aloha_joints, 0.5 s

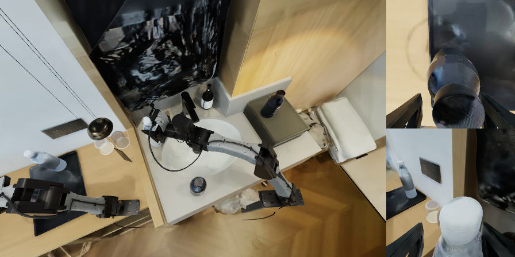R joints 64 130 118 2 -4 0, 291 214 188, 37 92 -16, 93 -38 -2, 60. L joints 90 105 99 -80 10 65, 32 757 67, 17 8 -98, 41 -91 -1, 59. Camera -102 46 889, 46 -3 -89, -6 -100 0
[1.564, 1.830, 1.730, -1.388, 0.174, 1.131, 0.60, 1.110, 2.267, 2.061, 0.039, -0.077, 0.001, 0.61]

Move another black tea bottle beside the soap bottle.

[1.536, 1.797, 1.842, -1.553, 0.215, 1.166, 0.61, 1.093, 2.121, 1.936, 0.060, -0.098, -0.016, 0.61]
